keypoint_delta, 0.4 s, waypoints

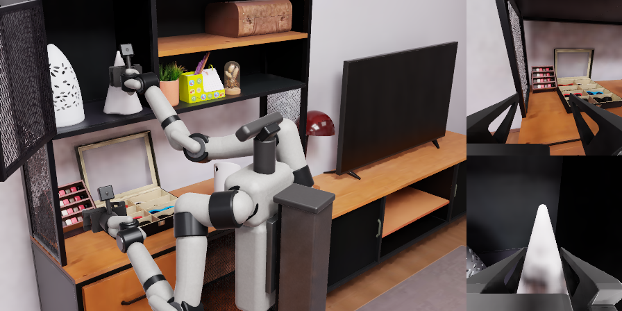R -402 380 1898, -50 2 87, 87 0 50, 62. L -428 748 1555, -54 0 84, 84 -1 54, 89. Base. Camera 518, 0 34 94, 100 0 0

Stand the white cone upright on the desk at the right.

R523486443535495520465495479 L500500500504500503497500498 B500500500
